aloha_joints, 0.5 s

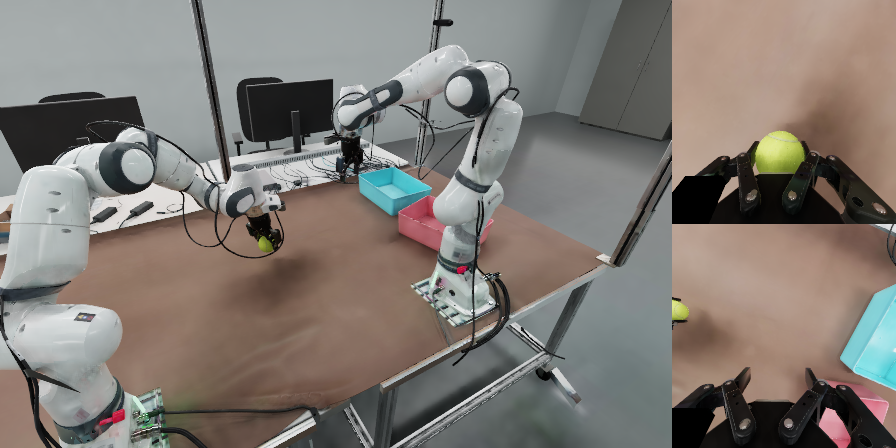R joints 6 -8 8 -128 2 120 -9, 482 -395 267, -1 1 -100, 39 -92 -1, 85. L joints -28 37 -23 -102 17 146 -2, 454 -18 73, 11 -18 -98, -84 -54 1, 66. Camera -600 267 822, 75 -41 -52, -48 -88 0
[-0.492, 0.650, -0.395, -1.780, 0.304, 2.555, -0.042, 0.78, 0.105, -0.148, 0.146, -2.235, 0.026, 2.098, -0.154, 0.99]

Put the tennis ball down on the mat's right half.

[-0.650, 0.842, -0.378, -1.456, 0.337, 2.411, -0.104, 0.31, 0.105, -0.148, 0.146, -2.235, 0.026, 2.098, -0.154, 0.99]
